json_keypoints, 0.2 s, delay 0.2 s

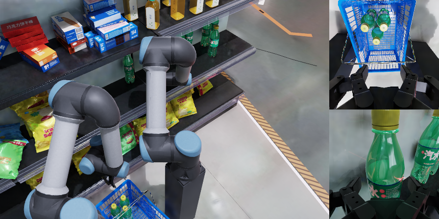R 689 -609 760, 73 -57 -38, -61 -79 0, 85. L 230 11 444, -42 -5 -91, 12 -99 0, 60. Camera -455 218 1801, 53 -40 -75, -60 -80 0
{"right": {"points": [601.2, -541.0, 805.3, 721.1, -567.9, 760.1, 656.8, -650.7, 760.4]}, "left": {"points": [280.6, 17.0, 552.5, 235.2, -28.7, 443.7, 225.6, 50.4, 443.7]}}

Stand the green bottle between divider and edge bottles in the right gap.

{"right": {"points": [605.2, -544.9, 802.5, 707.7, -594.1, 757.6, 678.9, -631.6, 757.7]}, "left": {"points": [280.2, 17.2, 552.5, 235.0, -28.6, 443.6, 225.4, 50.6, 443.5]}}
